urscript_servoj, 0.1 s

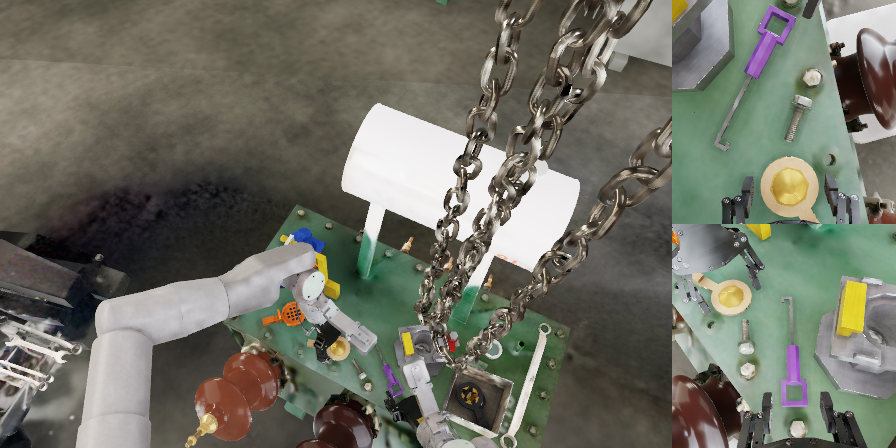R joints 42 46 -76 -110 66 34 -19, 405 -33 50, 47 51 -72, 74 -68 0, 46. L joints -79 37 106 -71 -28 10 -60, 447 137 19, -9 -37 -92, -97 23 1, 69. Camera 149 0 1107, 47 22 -86, 43 -90 0
servoj([0.7327, 0.7981, -1.3322, -1.9176, 1.1498, 0.5913, -0.3277]) # right
rq_move(88) # right
servoj([-1.3794, 0.6411, 1.8445, -1.2460, -0.4933, 0.1802, -1.0440]) # left
rq_move(4) # left

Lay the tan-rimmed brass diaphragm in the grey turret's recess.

servoj([0.7341, 0.7981, -1.3301, -1.9192, 1.1501, 0.5897, -0.3271]) # right
rq_move(83) # right
rq_move(0) # left
